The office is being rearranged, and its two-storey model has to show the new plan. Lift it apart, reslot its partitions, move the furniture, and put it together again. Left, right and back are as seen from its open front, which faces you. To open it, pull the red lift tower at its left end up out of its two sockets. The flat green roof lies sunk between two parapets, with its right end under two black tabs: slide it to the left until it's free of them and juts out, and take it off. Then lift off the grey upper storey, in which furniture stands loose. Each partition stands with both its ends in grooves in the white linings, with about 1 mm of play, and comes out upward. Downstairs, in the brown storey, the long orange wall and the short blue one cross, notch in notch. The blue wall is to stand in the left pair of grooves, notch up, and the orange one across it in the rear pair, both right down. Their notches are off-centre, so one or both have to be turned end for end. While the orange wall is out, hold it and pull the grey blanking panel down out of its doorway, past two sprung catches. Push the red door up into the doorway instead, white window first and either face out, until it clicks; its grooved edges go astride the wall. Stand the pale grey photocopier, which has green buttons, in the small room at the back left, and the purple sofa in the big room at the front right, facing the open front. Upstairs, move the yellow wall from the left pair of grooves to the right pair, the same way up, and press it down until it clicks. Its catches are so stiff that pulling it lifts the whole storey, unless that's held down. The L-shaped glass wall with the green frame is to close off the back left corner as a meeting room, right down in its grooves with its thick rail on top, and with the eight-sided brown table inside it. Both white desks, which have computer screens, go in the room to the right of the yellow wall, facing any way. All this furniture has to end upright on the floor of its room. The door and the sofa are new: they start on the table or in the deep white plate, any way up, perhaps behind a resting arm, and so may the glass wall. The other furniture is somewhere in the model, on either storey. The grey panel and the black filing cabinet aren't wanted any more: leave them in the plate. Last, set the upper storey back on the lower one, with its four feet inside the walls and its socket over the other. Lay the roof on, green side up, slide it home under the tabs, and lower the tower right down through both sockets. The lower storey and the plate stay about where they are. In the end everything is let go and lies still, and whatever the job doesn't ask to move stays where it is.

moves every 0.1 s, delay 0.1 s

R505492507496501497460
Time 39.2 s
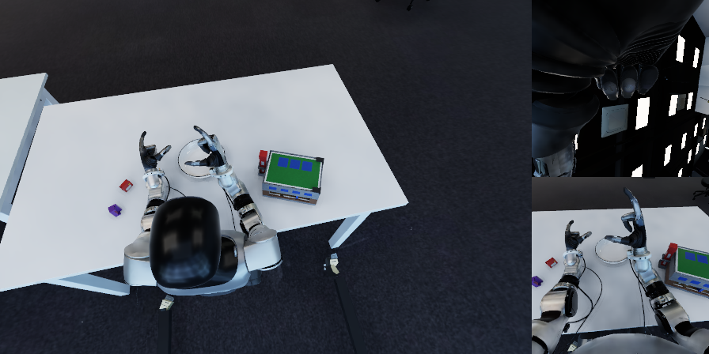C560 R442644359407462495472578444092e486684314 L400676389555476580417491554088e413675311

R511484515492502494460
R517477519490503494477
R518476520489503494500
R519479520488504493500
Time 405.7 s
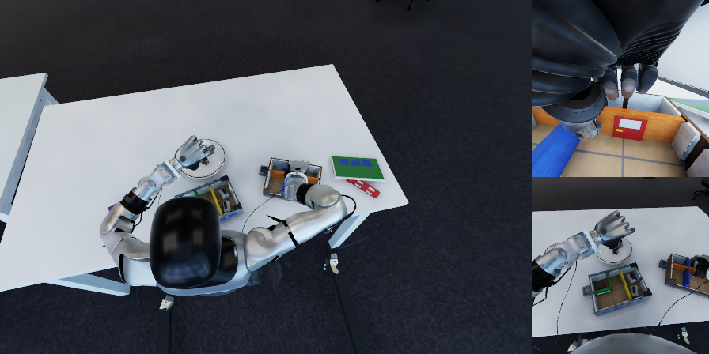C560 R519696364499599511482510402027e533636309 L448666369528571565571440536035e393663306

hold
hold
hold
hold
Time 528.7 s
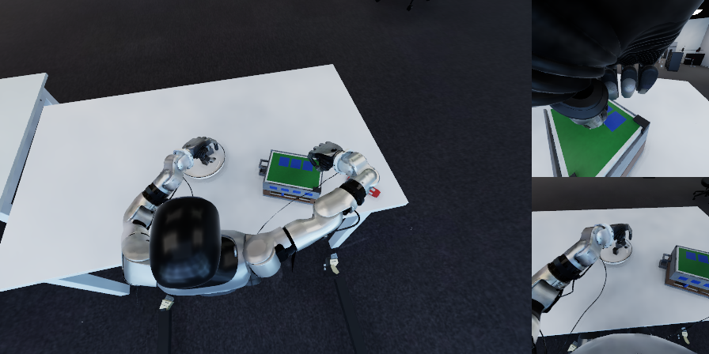C560 R535667355487599496551503414000e532641307 L452676375554584508512483598030e405665314

hold
hold
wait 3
R500499502501502499500
R500498504502504498500
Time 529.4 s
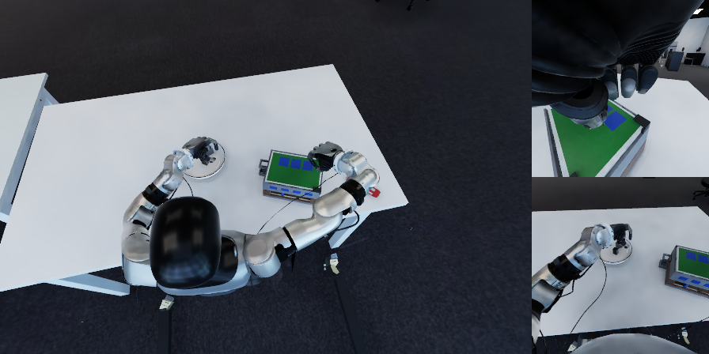C560 R535667355486599496551503414000e532640306 L452676375554584508512483598030e405665314

R499498505503506496500
R498502504502506495500
R494503508502505495500
R497500508503506495500
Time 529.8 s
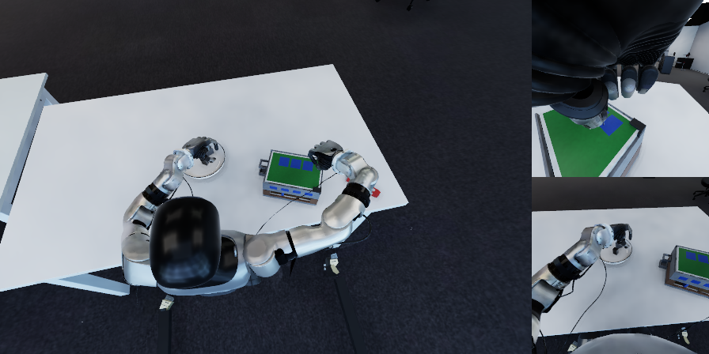C560 R534666356489599500545505411000e536637298 L452676375554584508512483598030e405665314

R498497510505509493500
R497495512507510492500
R497493514509511491500
R497491515509511491500
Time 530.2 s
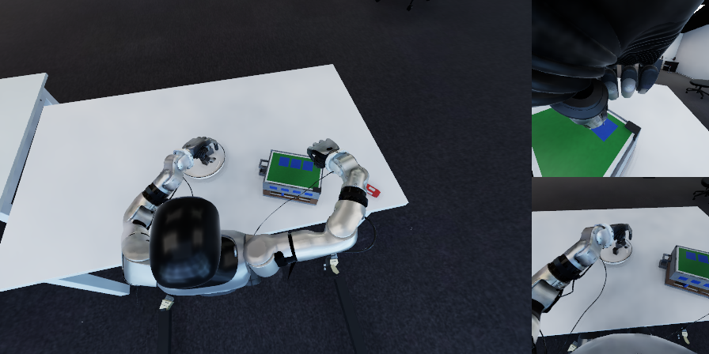C560 R534666359497600507534508406000e538635293 L452676375554584508512483598030e405665314

R497490515510512491500
R497489516510513490500
R498489515510512490500
R499489514509511491500
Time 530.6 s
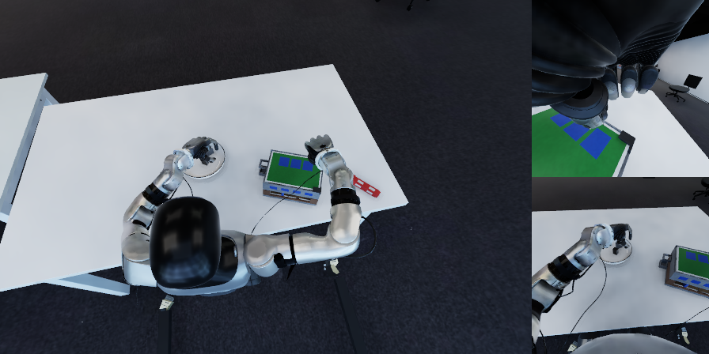C560 R532664363506599514523512403000e538634291 L452676375554584508512483598030e405665314

R500490511508509492500
R499490511508508493500
R499489510508507493500
R499489511508507492500
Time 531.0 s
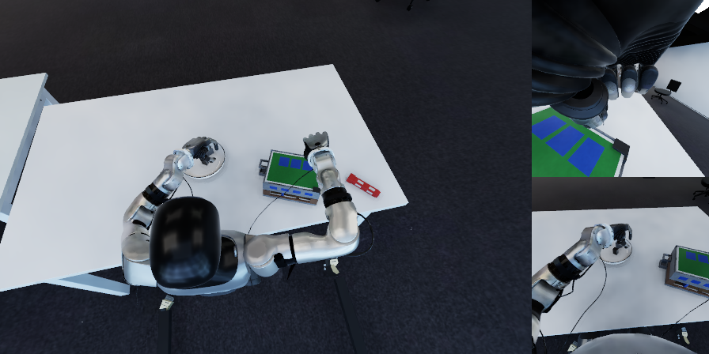C560 R531663367515597519512518402000e538634292 L452676375554584508512483598030e405665314

R499489509508506493500
R500490507506503495500
R501490504504501496500
R500491503503500497500
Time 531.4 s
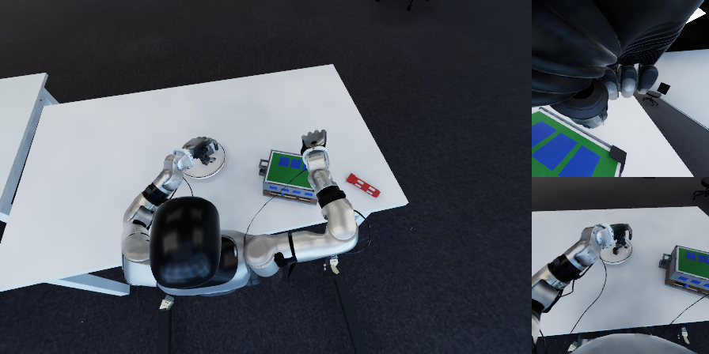C560 R531663368520596522508520402000e538635293 L452676375554584508512483598030e405665314

R500491503504500497500
R500491503504500498500
R499492503504499498500
R500493503503499498500
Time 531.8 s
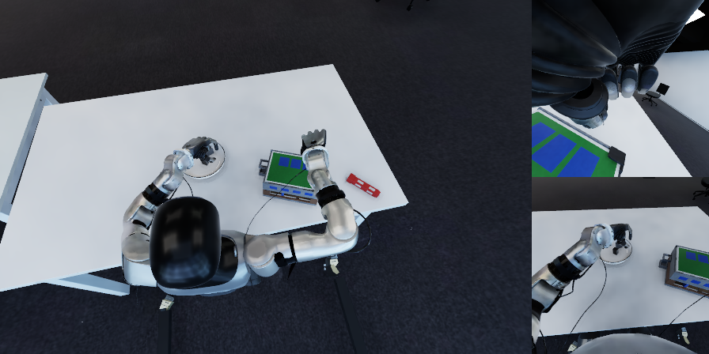C560 R531662368521595523508522403000e537635293 L452676375554584508512483598030e405665314

R500496502
R500498501
hold
hold
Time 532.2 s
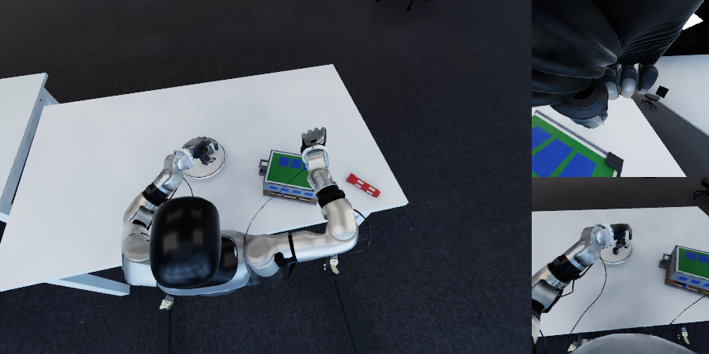C560 R531661369522594525508523403000e537634293 L452676375554584508512483598030e405665314

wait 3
R501500500e500500500
R503500499500501500500e500500500
R506500499499502500500e500500499
R510500498499504499500e500500499
R514500497499506499500e500500498
R516500497500507499500e501500497
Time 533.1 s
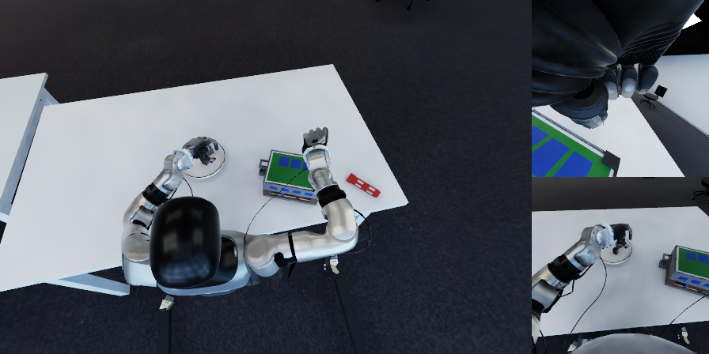C560 R533661369523594524506523403000e538634293 L452676375554584508512483598030e405665314

R521500496500509499500e501500497
R524502494499509499500e501501496
R527503493498510499500e501502496
R528504492498511499500e502503496
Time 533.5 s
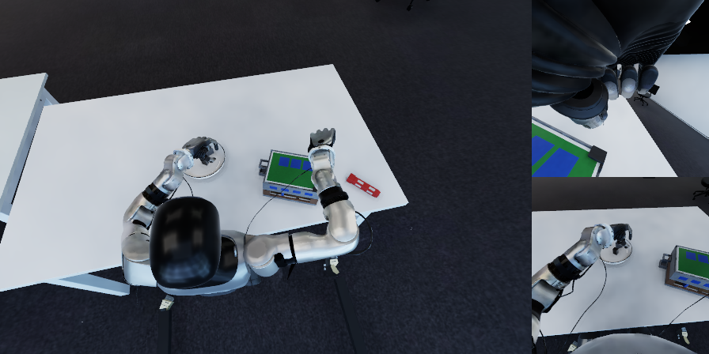C560 R539660368526594523499524403000e538634292 L452676375554584508512483598030e405665314

R529506490498512499500e502504496
R532509488497514500500e502505495
R533513486496514500500e502506496
R533516485495514501500e503508497
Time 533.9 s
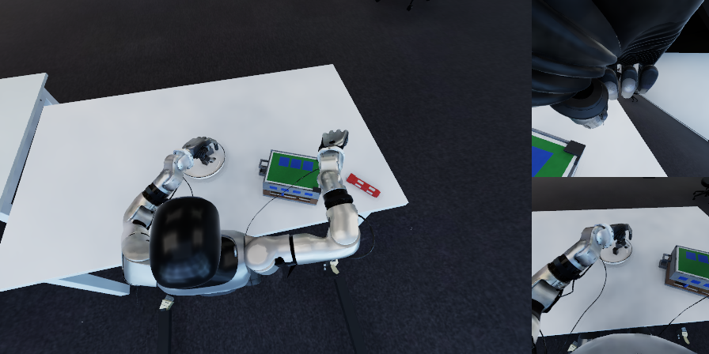C560 R548659366529593521487525404000e538635290 L452676375554584508512483598030e405665314

R533519483494515501500e503509497
R532523483493515502500e503510498
R531528482491515502500e502510499
R529530481491514503500e502510500
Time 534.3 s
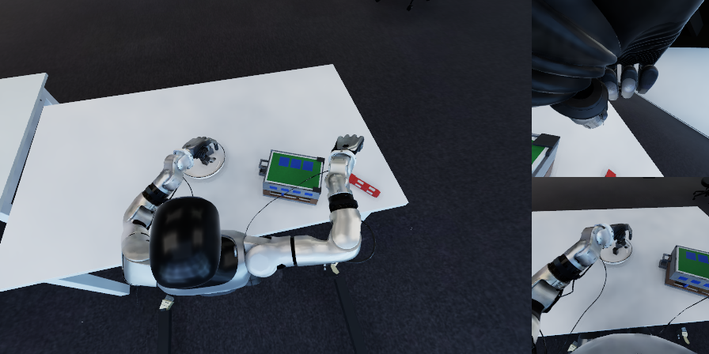C560 R559661362529594515469524408000e539638289 L452676375554584508512483598030e405665314

R526531481491514503500e502510500
R523530483491513503500e502510502
R519528486492512503500e501509504
R518529486491511503500e501509505
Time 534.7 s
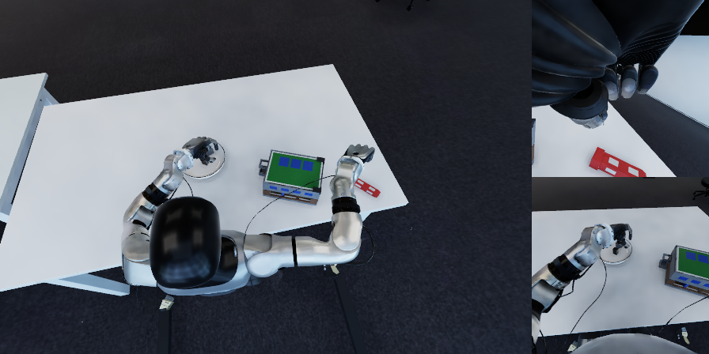C560 R566667358526596508456519412000e540641289 L452676375554584508512483598030e405665314

R515529487491510503500e500508506
R512527490491509502500e500508507
R509526491491508502500e499507508
R508525492490507501500e499506509
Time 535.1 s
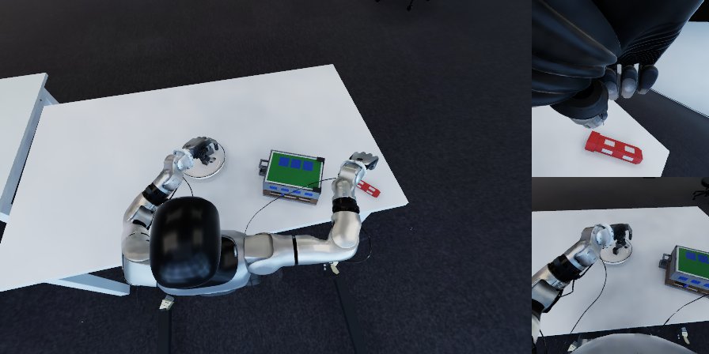C560 R570676356520598499445511417000e540645291 L452676375554584508512483598030e405665314

R506524493490506501500e499505509
R505521495491506500500e498505510
R504519495491505499500e498504510
R504516496491505498500e498502510
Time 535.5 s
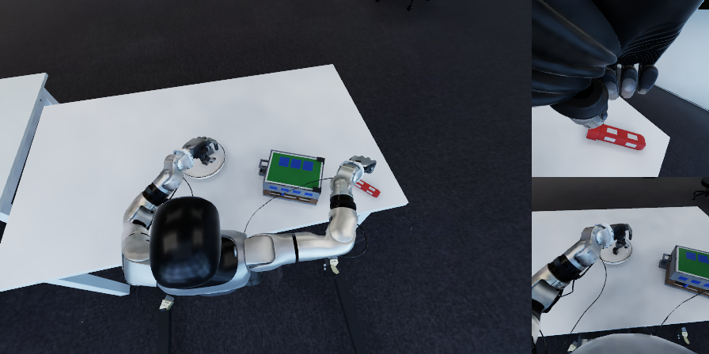C560 R570681357517598493441504419000e539647295 L452676375554584508512483598030e405665314

R503513497492504498500e498501510
R503511497492504497500e497500510
R504508497492503497500e497499509
R504505498493503496500e497498509
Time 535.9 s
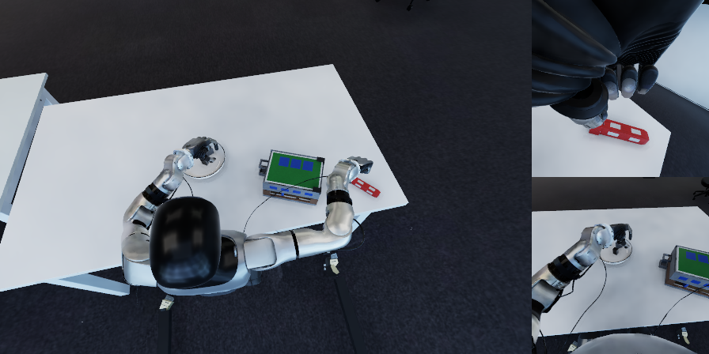C560 R569684358517598487439500421000e538648299 L452676375554584508512483598030e405665314

R504504498494503496500e497498508
R504503498494502496500e498498507
R504501498495502496500e498497506
R505500498495502496500e498497506
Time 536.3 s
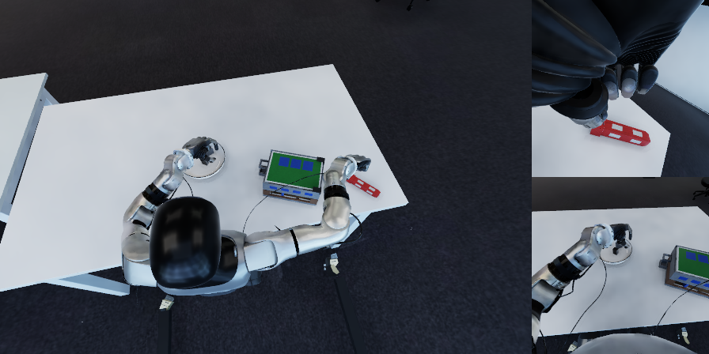C560 R568685360519597483438498422000e537648302 L452676375554584508512483598030e405665314

R505500497496502496500e498497505
R505500496496503496500e499498503
R505499496497502496500e499498502
R505499496498502497500e500498501
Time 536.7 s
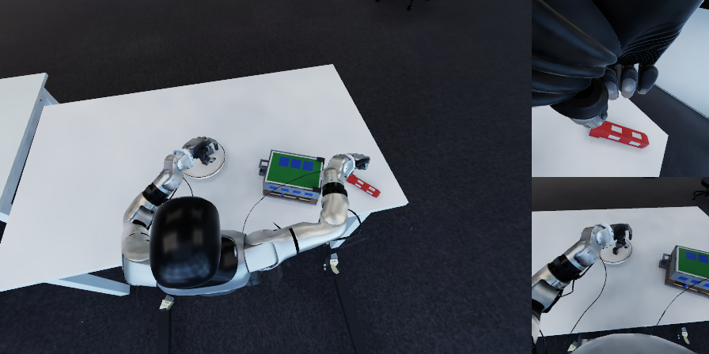C560 R568685361522596480437498422000e537647304 L452676375554584508512483598030e405665314

R505499496e500498500
R505499496
R504498496
R504499496
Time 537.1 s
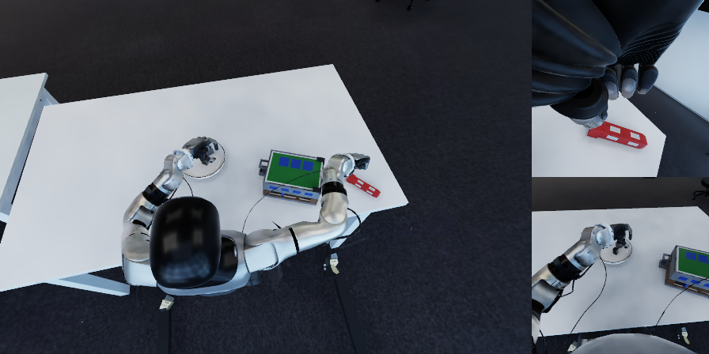C560 R569685361523595479437498423000e537647304 L452676375554584508512483598030e405665314

R503499497
hold
hold
hold
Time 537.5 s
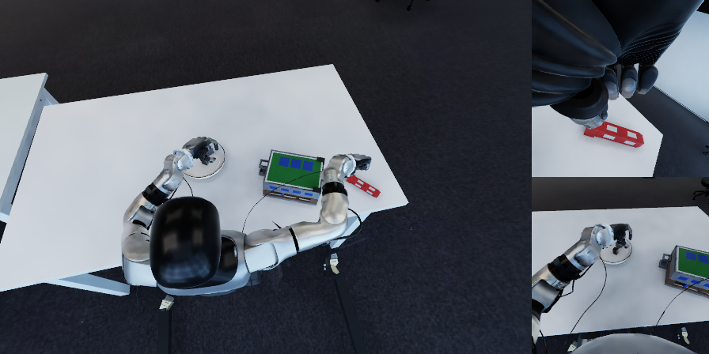C560 R570684360524595478436498423000e536647304 L452676375554584508512483598030e405665314

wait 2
R503510504496499495540
R506520509492498491540
R510524509490498487527
R513522506490498487507
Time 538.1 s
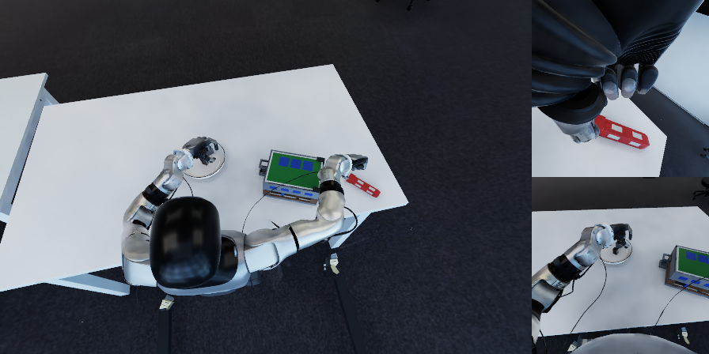C560 R570690363529592473437498422037e534650308 L452676375554584508512483598030e405665314

R511513502493499491500
R509511502494499493500
R508511501495499493500
R505511502495499494500
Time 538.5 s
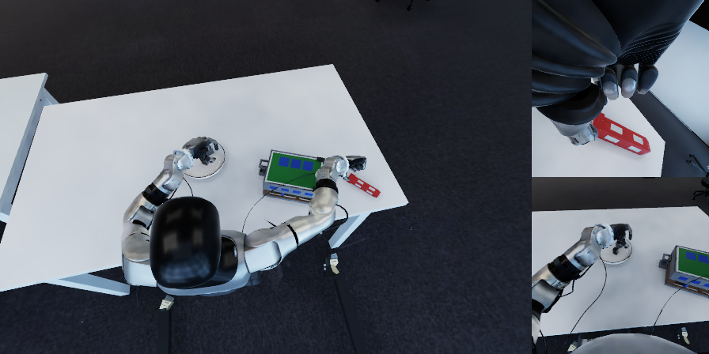C560 R572695364536588469438498422038e531654313 L452676375554584508512483598030e405665314

R505509500497499495500
R504508500498499496500
R503509500498499497500
R502507499497499498500
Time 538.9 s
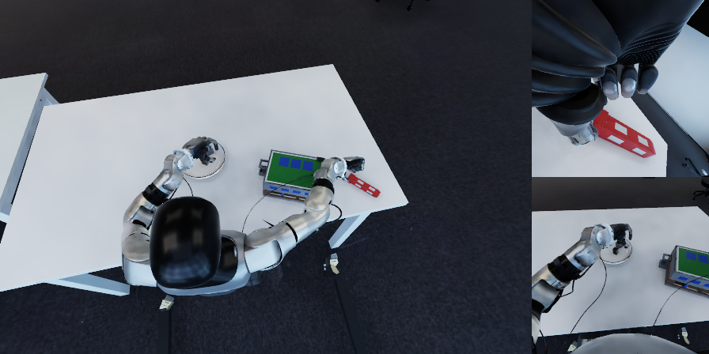C560 R573698365540586467438499421038e528657316 L452676375554584508512483598030e405665314

R502506498498500498500
R502506499
R501509499
R502507498
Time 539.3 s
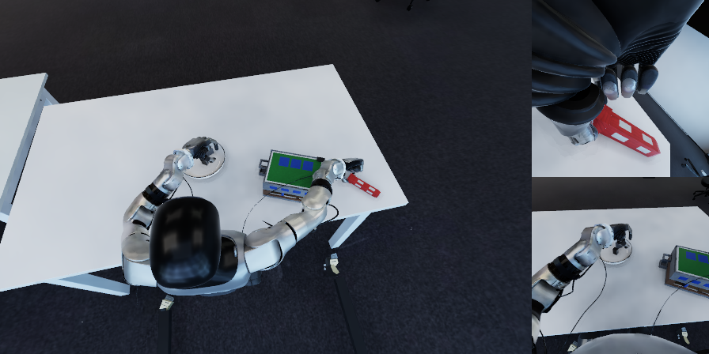C560 R573701365541585467438499421038e527659317 L452676375554584508512483598030e405665314

R501504498498499499460
R500502498498499499460
R500502499498499499480
R500501499498500499480
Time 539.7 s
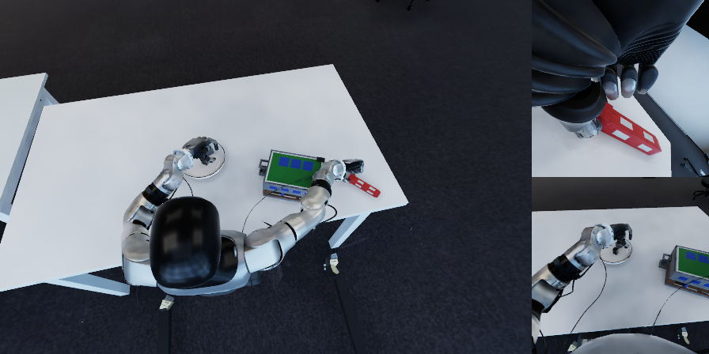C560 R574701365541585467438499421025e526659317 L452676375554584508512483598030e405665314

R500502499498500499479
hold
hold
hold
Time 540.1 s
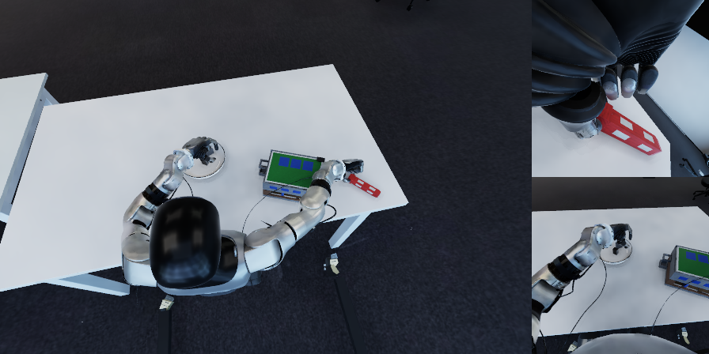C560 R574701365542584466438499421025e526659318 L452676375554584508512483598030e405665314

hold
R500491499
R500480499
R495470502501499501490
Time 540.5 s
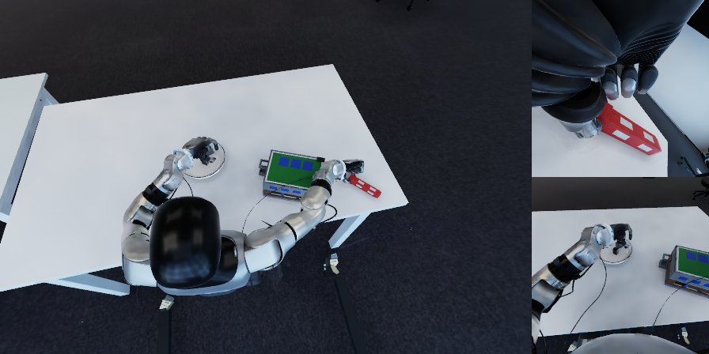C560 R574700364541584464438497422025e527658317 L452676375554584508512483598030e405665314

R491466505503499502490
R481459505505499504490
R472455505505499506490
R466449503508499509490
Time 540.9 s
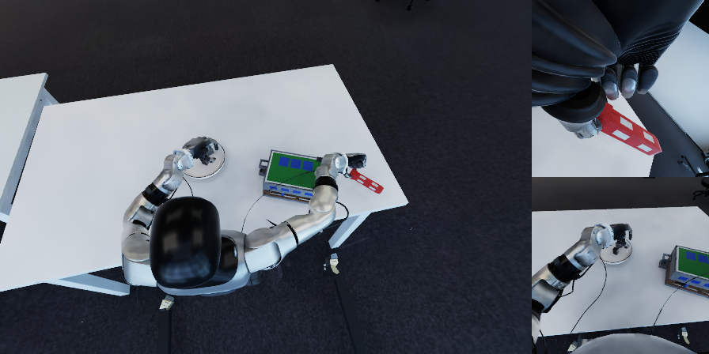C560 R570687363538585464438495422025e532650312 L452676375554584508512483598030e405665314

R463447502509498511490
R464446497512497514490
R462447494513494516490
R462450494514492518490
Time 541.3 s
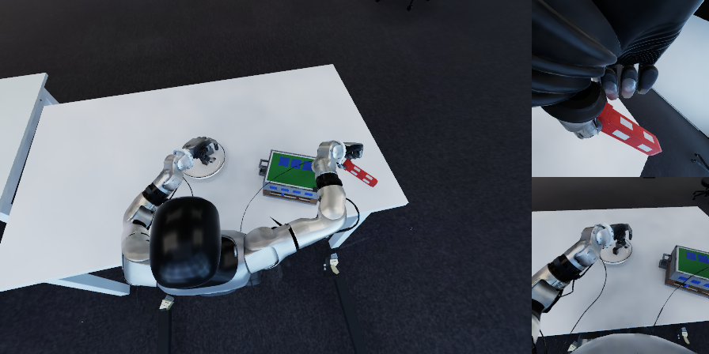C560 R559669361527592473440494420025e536641305 L452676375554584508512483598030e405665314

R461451496514491519490
R461456503512490520490
R462459507511489520490
R461467512509490519490
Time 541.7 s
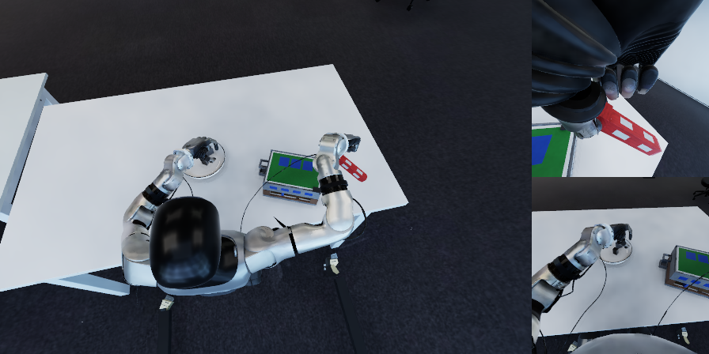C560 R549656360510598485448492415025e537637301 L452676375554584508512483598030e405665314

R462473513507492518490
R468480513505494514490
R467485511506496513490
R464488510506496514490
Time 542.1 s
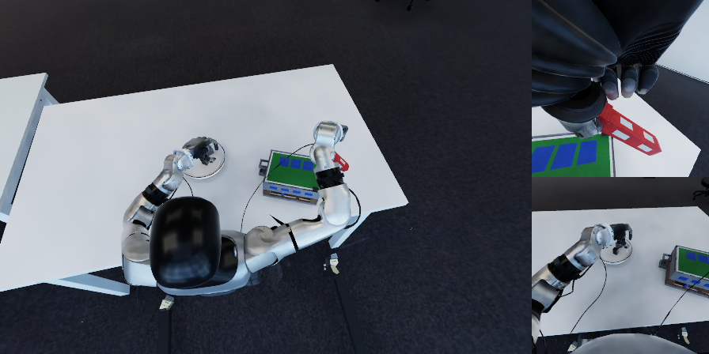C560 R537649364494599489458488410025e535636305 L452676375554584508512483598030e405665314

R460488510507496515490
R457489509508496515490
R456491507509497516490
R460491506509497515490
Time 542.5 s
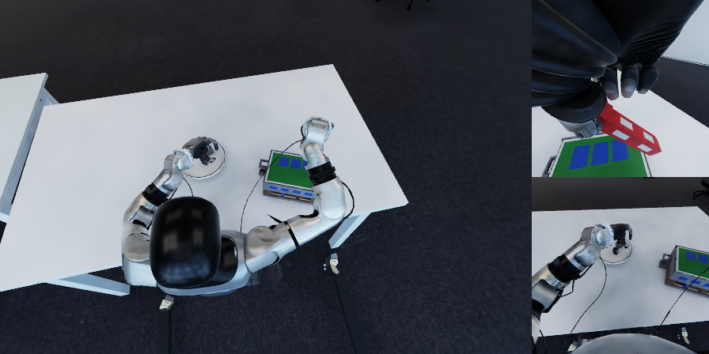C560 R523648367477597494464486408025e533637310 L452676375554584508512483598030e405665314

R460490506509497517490
R459488507510498519490
R468489505509499515490
R471487505509499516490
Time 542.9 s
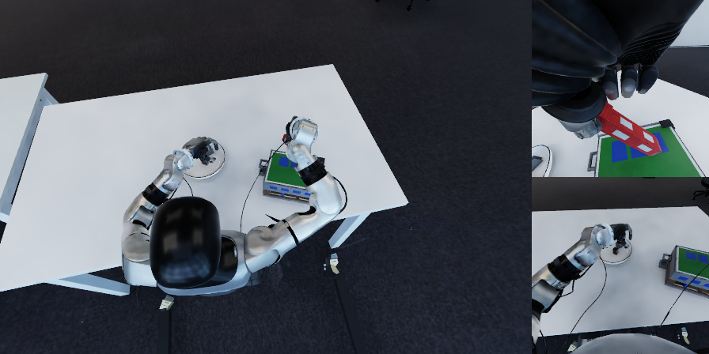C560 R510647369460592500469486406025e531639313 L452676375554584508512483598030e405665314

R471485507511499518490
R467485508512498521490
R470484507512499522490
R476487506513498522490
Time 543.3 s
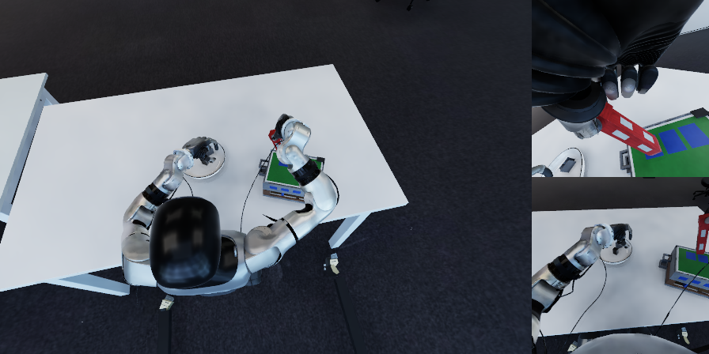C560 R502646372444583506472488405025e530642316 L452676375554584508512483598030e405665314

R480490505513498522490
R486499503513497521490
R490504502514496520490
R496499500511498513490
